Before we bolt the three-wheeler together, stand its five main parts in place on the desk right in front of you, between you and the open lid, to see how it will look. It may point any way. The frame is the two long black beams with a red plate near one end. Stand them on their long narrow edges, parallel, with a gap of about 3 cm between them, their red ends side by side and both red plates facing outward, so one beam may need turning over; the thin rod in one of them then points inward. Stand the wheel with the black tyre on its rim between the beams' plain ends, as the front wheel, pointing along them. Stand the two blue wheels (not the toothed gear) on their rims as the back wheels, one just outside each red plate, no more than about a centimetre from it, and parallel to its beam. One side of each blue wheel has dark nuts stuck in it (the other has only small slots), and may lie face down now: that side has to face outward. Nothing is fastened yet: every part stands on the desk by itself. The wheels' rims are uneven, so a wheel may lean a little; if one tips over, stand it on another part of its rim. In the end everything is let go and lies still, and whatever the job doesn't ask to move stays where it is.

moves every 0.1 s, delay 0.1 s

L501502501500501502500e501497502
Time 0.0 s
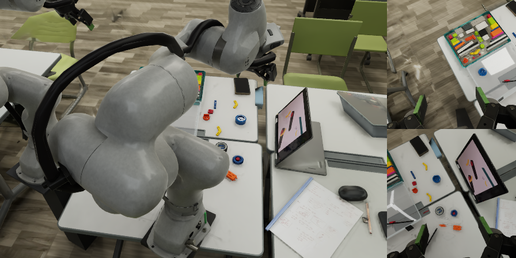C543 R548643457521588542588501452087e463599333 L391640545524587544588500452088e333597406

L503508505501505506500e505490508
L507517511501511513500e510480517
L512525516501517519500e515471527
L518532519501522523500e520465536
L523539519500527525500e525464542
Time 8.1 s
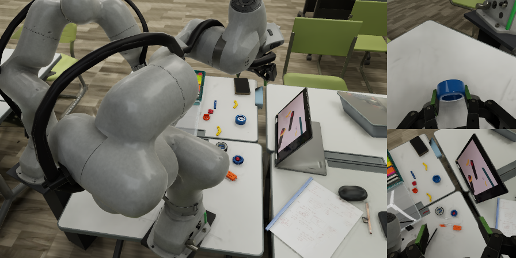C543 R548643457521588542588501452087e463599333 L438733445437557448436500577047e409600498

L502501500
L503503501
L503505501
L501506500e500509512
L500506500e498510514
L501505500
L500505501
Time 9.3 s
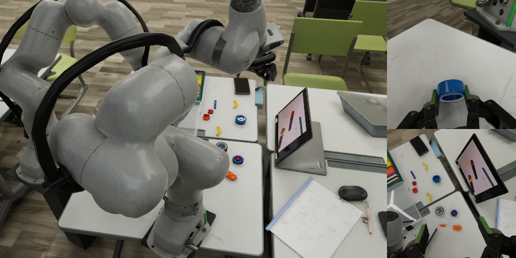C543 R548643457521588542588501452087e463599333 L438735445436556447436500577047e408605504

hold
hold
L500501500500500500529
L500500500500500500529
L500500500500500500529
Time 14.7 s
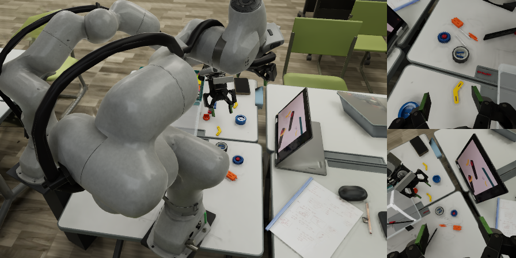C543 R548643457521588542588501452087e463599333 L534720500518573434404498471076e416624511

L530506518502490500500
L518504511501494500500
L515504510501495500500
L515505511501494501500
L519505512501493500500
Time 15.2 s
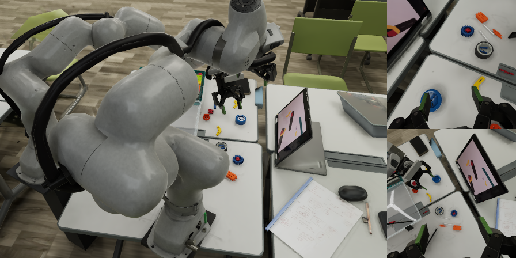C543 R548643457521588542588501452087e463599333 L545721507527574439409499459076e420631509

L512505506501496500500
L508505506501497500500
L507505507501497501500
L509506507501496501500
L508506504501497501500
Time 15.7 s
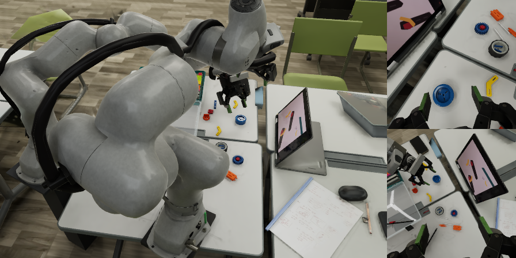C543 R548643457521588542588501452087e463599333 L551722510531575442412500452076e423636508

L506505505501497500500
L505505506
L506506505500497500500
L505505504
L502503503
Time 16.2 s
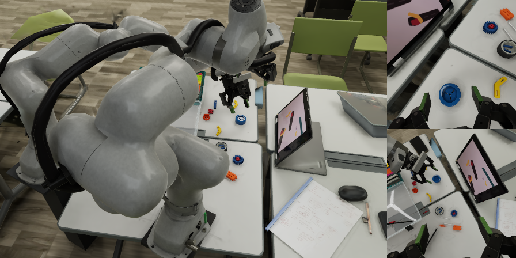C543 R548643457521588542588501452087e463599333 L554724512534575444414500449076e425639507

L500502502
L500502502
L500503501
L499503501
L499502501
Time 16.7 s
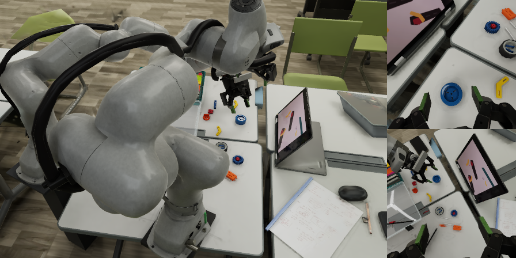C543 R548643457521588542588501452087e463599333 L554724512534575444414500448076e425640506

hold
hold
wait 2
L502511497496500498500
L504521495491500495500
L505525495488500492500
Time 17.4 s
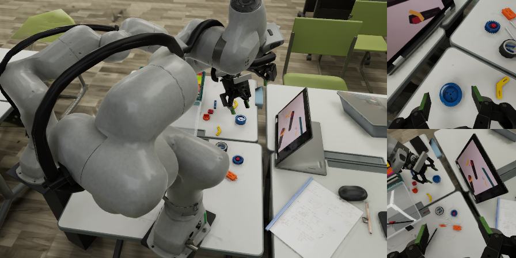C543 R548643457521588542588501452087e463599333 L555727512535573441415499448076e425643507

L505519498489500492500
L504508498491500494500
L503506498492500495500
L501505499495500496500
L501502500
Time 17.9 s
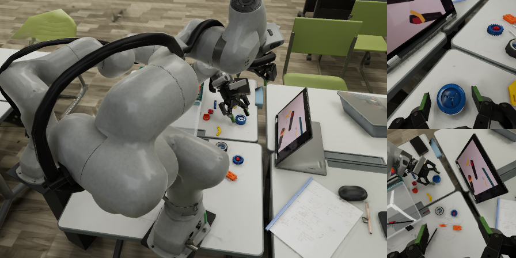C543 R548643457521588542588501452087e463599333 L556736510542558431415500448076e425657508

L501498500500500500490
L501499499500500500490
L500502500500500500460
L500502501500500500460
L500501500500500500460
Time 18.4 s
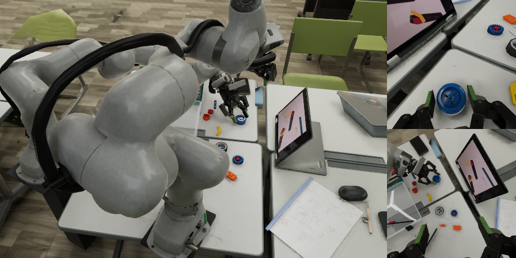C543 R548643457521588542588501452087e463599333 L556736510543558430415500448057e425658508

L500499500500501500460
L495485497504504499460
L489471495509506498460
L479470489513508498460
L470481486513508498490
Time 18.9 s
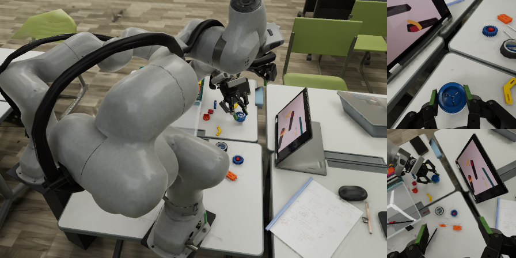C543 R548643457521588542588501452087e463599333 L554728509540563433412506454050e423648510

L469493484512508498490
L470492484513508498490e484450497
L470489484514508498490e484451492
L469492485514508498490
L468496485513508498490
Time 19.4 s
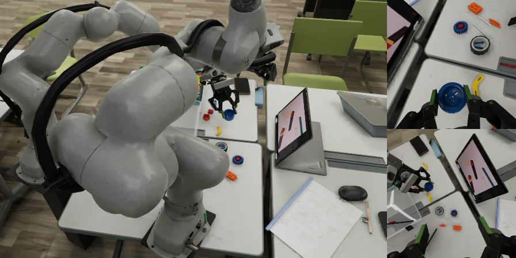C543 R548643457521588542588501452087e463599333 L539722502532577444406519471050e414620510

L468496486512509498490
L468494485513509497490
L468495484513508497490
L468497484513508497490
L468497485513508498490
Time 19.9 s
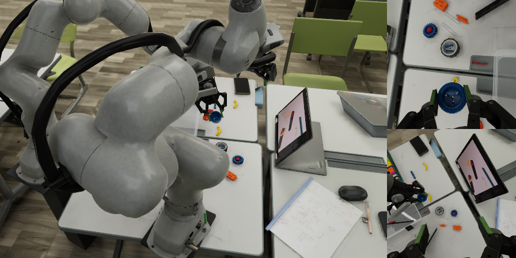C543 R548643457521588542588501452087e463599333 L523719494528587459404527493050e406602503

L469497486514508498490
L468497485514508498490
L469498484513508498490
L469499486513508497490
L469499486514508497490
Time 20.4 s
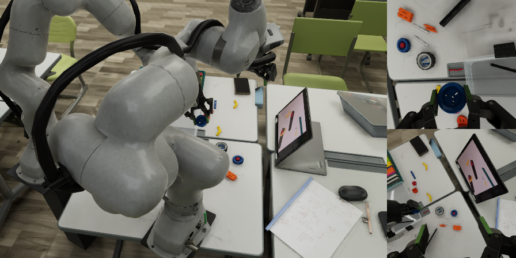C543 R548643457521588542588501452087e463599333 L508718486526594476406530515050e398588490

L468500485514508498490
L468500485513508498490
L469500487513508498490
L468501487514508497490
L469501486514508497490
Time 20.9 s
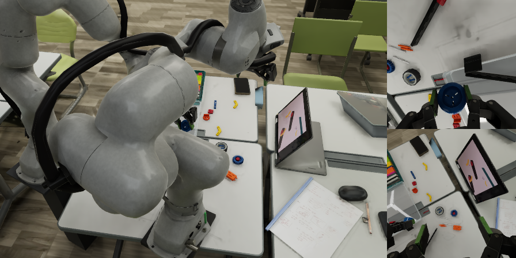C543 R548643457521588542588501452087e463599333 L492717478528596495412528537050e391579476

L469501486513507497490
L469502488513507498490
L470502487514508497490
L470503486515509497490
L464506485516510497490
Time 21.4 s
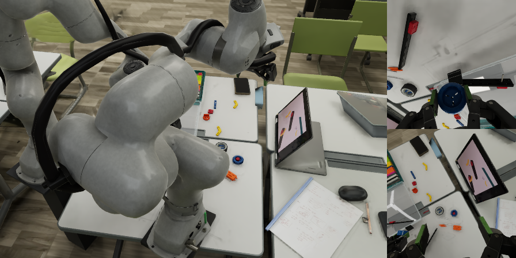C543 R548643457521588542588501452087e463599333 L479718471532594511419521554050e384575466

L459506483518511496490e482494488
L458507483519512496490e481494485
L461509483519511495490e482495484
L478505489511506496490
L487508493507504498490
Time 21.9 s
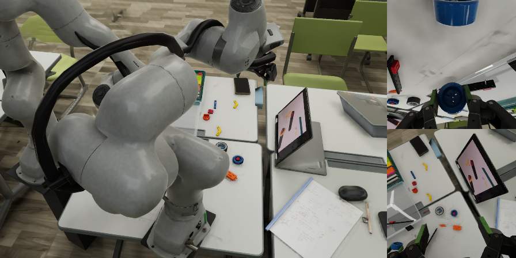C543 R548643457521588542588501452087e463599333 L462722463540587529430508571050e379573461

L489511498507505499490
L483515494508505499490
L491507492504503498490
L498507500
L500510503501500500490
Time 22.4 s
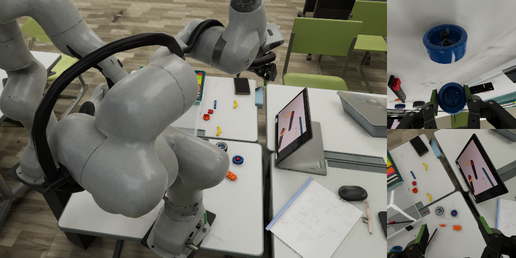C543 R548643457521588542588501452087e463599333 L457726460544583535436502576050e380574458

L499513500
L500509498
L500507499501501500490
L499507500
L499509499
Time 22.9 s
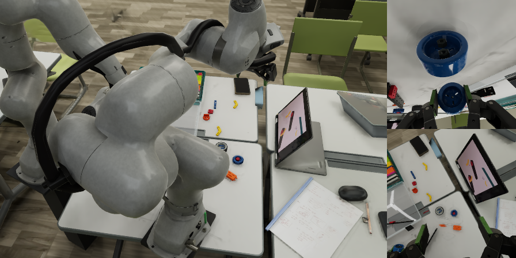C543 R548643457521588542588501452087e463599333 L457731461544582536436500577050e386575459

L500507499
L500504500
hold
hold
hold
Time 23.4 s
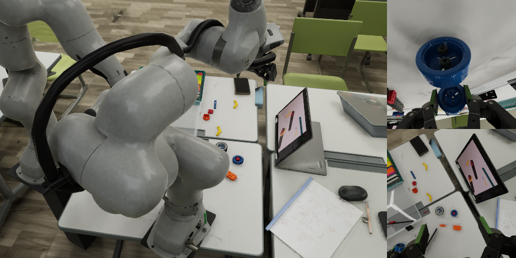C543 R548643457521588542588501452087e463599333 L457733461544582536436500577050e389576459

L499502499
L499504498
L500505498
L501505499
L501505500
L500505501
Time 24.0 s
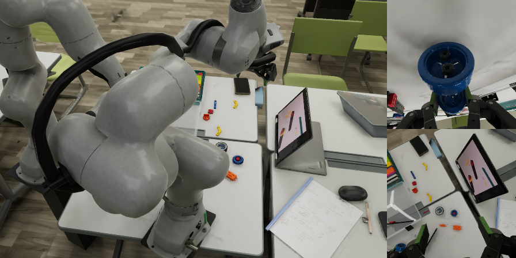C543 R548643457521588542588501452087e463599333 L457734460544582536436500577050e391577459

L500505500
L501504500
L501504500
L500506500
L499507500
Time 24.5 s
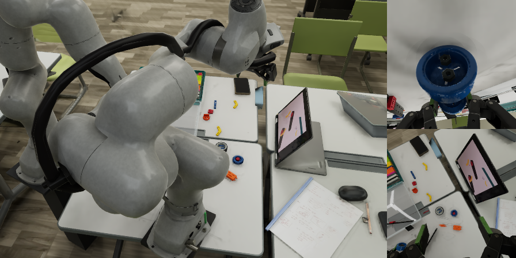C543 R548643457521588542588501452087e463599333 L457736460545582536436500577050e392578459

L500500500
L500500500500500500490
hold
hold
L499500500500500500526
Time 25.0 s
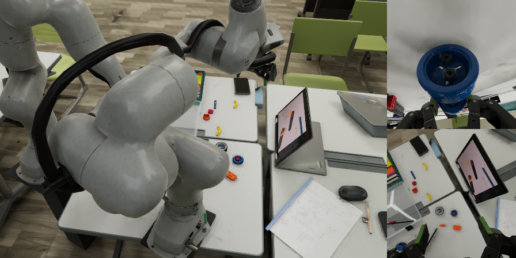C543 R548643457521588542588501452087e463599333 L458736460545582536436501577050e393578459

L499499500500500500526
L500499500500500500526
L500498500500500500519
L500489500500500500509
L499481500
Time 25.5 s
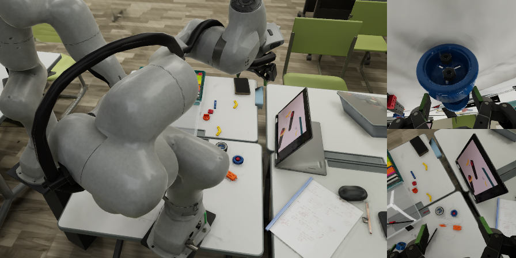C543 R548643457521588542588501452087e463599333 L458735460545581536436501577076e391577459

L499468500
L498463501
L498477501
L498494501
L498506501
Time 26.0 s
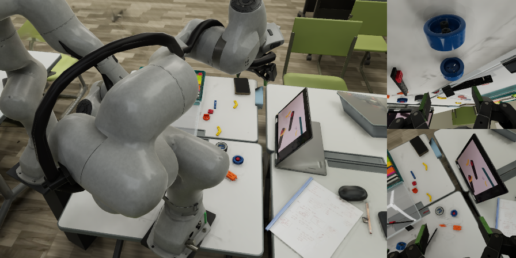C543 R548643457521588542588501452087e463599333 L457722460546581536437501577076e375572457

L502502501
L502498500
hold
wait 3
L512495502494497504500
L523490504488494508500
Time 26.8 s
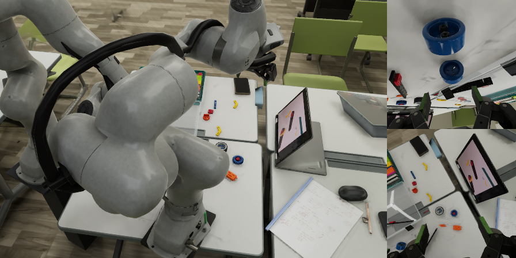C543 R548643457521588542588501452087e463599333 L458723460544582536436501577076e377573458

L534489507485493510500
L532496506486494510500
L530502500486494510500
L533499502486494510500
L532499505486494509500
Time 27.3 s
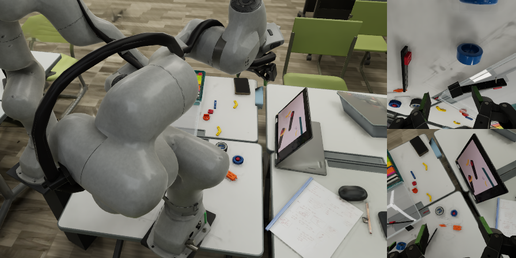C543 R548643457521588542588501452087e463599333 L473719462528594519427508567076e382574462

L524500502488495507500
L528501501486494509500e521508506
L531501501485494510500
L535501501485494510500
L535501501485494510500
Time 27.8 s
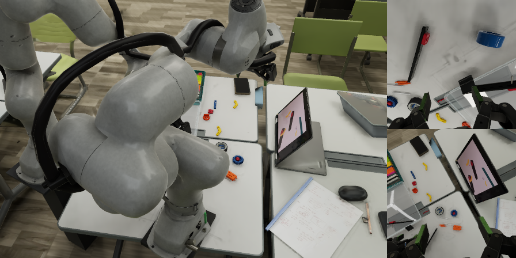C543 R548643457521588542588501452087e463599333 L487719465514599500418512556076e391578465

L533502501485494510500
L533501501484494509500
L533501501484494509500
L533502501485494509500
L534501501485494509500
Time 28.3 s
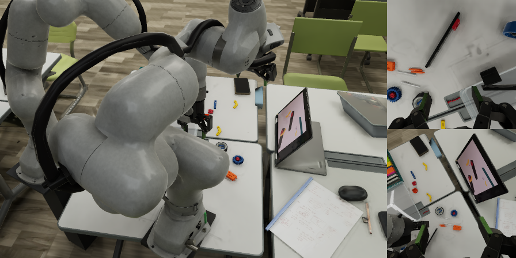C543 R548643457521588542588501452087e463599333 L503719467500597475410511542076e406588476

L534502500485494509500
L533502501484494509500
L521501500491497506500
L518501500492497505500
L517500497492496506500
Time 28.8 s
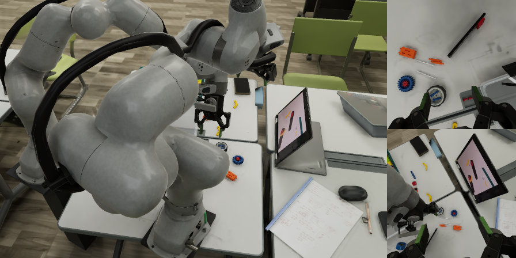C543 R548643457521588542588501452087e463599333 L518720469491588454405507531076e419604486

L522502500490496506500
L514504501494498504500
L509502498495499503500
L508501497495498503500
L510504499495498503500
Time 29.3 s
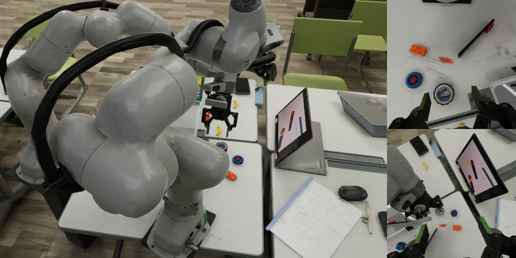C543 R548643457521588542588501452087e463599333 L524721469488582444403503526076e425615489

L509505499495498502500
L507501498496499502500
L507501498496499502500
L507503499496499503500
L507503498496499502500
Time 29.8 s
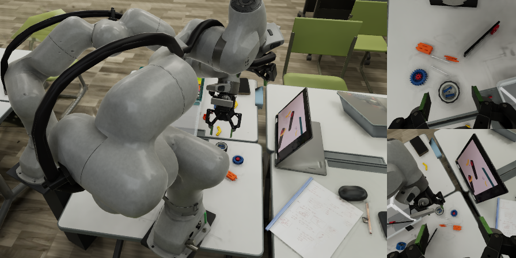C543 R548643457521588542588501452087e463599333 L528723470486577438403501522076e428623491

L504501498
L501499497
L499498497
L499499497
L499500497
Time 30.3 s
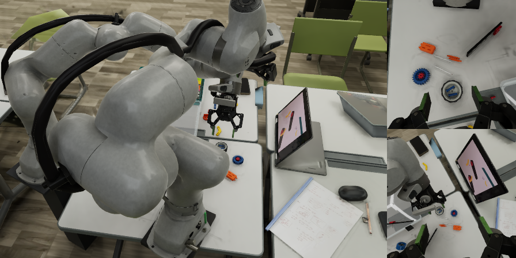C543 R548643457521588542588501452087e463599333 L530724470486576436402500522076e430628492

L499500498
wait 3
L499512496495500502500
L498525493490500503500
L500530494487500502500
L501522496487500502500
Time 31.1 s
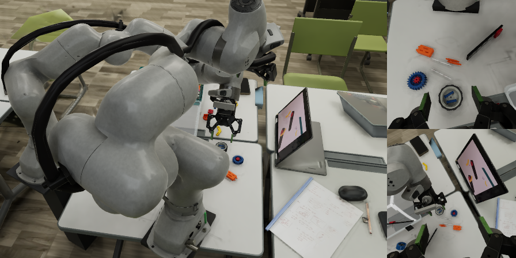C543 R548643457521588542588501452087e463599333 L528730467484569429402499522076e431635493

L501509498490500502500
L502508499491500502500
L502507500495500501500
L502504501
L502501500501500500489
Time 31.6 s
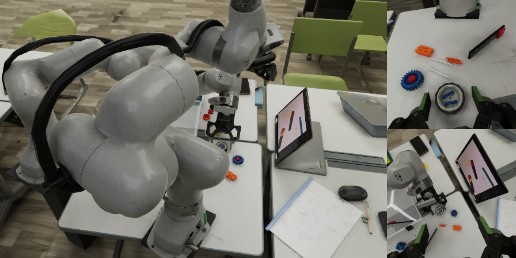C543 R548643457521588542588501452087e463599333 L528736467482556419402500521076e433653494

L500501500501500500489
L499503501501500500460
L499502501501500500460
L500500501501501500460
L500500501501501500460
